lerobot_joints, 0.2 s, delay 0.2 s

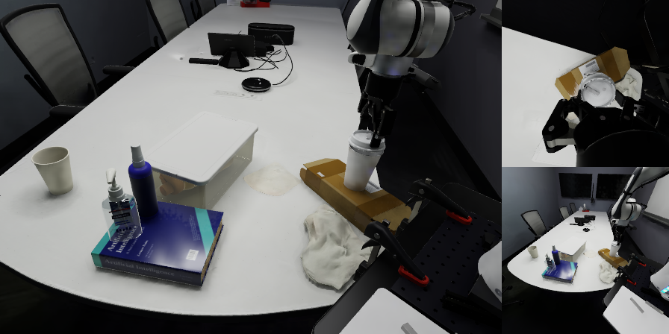R joints 2 15 -26 -146 25 156 -97, 388 -188 198, -2 7 -100, -76 64 6, 80. Camera 79 543 610, 57 -59 -57, -70 -72 5
{"j1.pos": 2.2, "j2.pos": 15.1, "j3.pos": -25.9, "j4.pos": -146.4, "j5.pos": 24.5, "j6.pos": 156.4, "j7.pos": -96.9, "grip.pos": 91}

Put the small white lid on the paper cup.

{"j1.pos": -0.3, "j2.pos": 16.4, "j3.pos": -23.3, "j4.pos": -146.6, "j5.pos": 28.7, "j6.pos": 158.4, "j7.pos": -101.3, "grip.pos": 46}
